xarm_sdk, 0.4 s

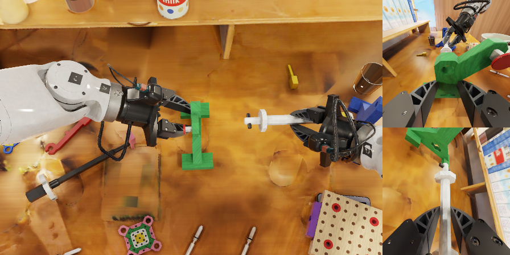R 418 -209 97, 61 50 -61, 71 0 70, 20. L 417 30 117, 0 -87 -50, -100 -1 1, 44. Camera 94 39 784, 42 -1 -91, -4 -100 0
right.set_servo_cartesian([418.1, -208.7, 97.0, 131.1, -20.9, 112.2])
right.set_gripper_position(188)
left.set_servo_cartesian([417.0, 29.9, 117.0, 179.3, -59.9, -88.9])
left.set_gripper_position(412)

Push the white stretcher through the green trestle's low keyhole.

right.set_servo_cartesian([418.0, -208.8, 96.9, 131.1, -20.9, 112.2])
right.set_gripper_position(0)
left.set_servo_cartesian([420.7, 33.0, 114.7, 180.5, -59.0, -90.0])
left.set_gripper_position(0)
